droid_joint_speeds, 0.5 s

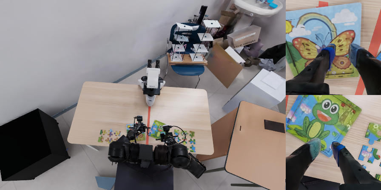R joints -17 42 -34 115 29 -29 -43, 197 -133 95, 49 11 -87, 23 -97 1, 20. L joints -11 -13 43 84 -23 43 67, 243 64 39, 22 1 -97, 7 -100 0, 20. Camera -101 25 1319, 46 3 -89, 7 -100 1

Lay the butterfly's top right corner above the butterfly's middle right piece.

[0.00, 0.00, 0.00, 0.00, 0.00, 0.00, 0.00, 0.77, 0.13, 0.31, -0.33, -0.18, 0.34, -0.18, -0.05, 0.79]
